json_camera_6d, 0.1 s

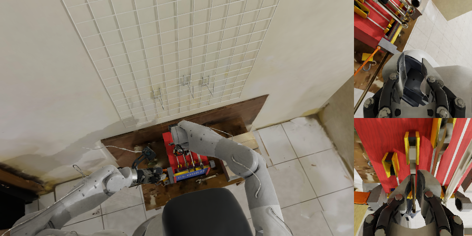R 32 169 1344, 1 41 91, 97 -24 10, 6. L -63 255 1184, 81 7 59, 55 28 -79, 25. Camera 1481, -1 -41 -91
{"right": {"position": [0.032, 0.169, 1.344], "rotation": [-0.255, -0.881, 0.399, 0.967, -0.236, 0.095], "gripper": 0.006}, "left": {"position": [-0.063, 0.255, 1.184], "rotation": [0.220, -0.958, -0.187, 0.551, 0.280, -0.786], "gripper": 0.025}}

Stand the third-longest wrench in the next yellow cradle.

{"right": {"position": [0.032, 0.172, 1.350], "rotation": [-0.254, -0.881, 0.399, 0.967, -0.235, 0.097], "gripper": 0.000}, "left": {"position": [-0.063, 0.255, 1.184], "rotation": [0.220, -0.957, -0.186, 0.550, 0.280, -0.787], "gripper": 0.025}}
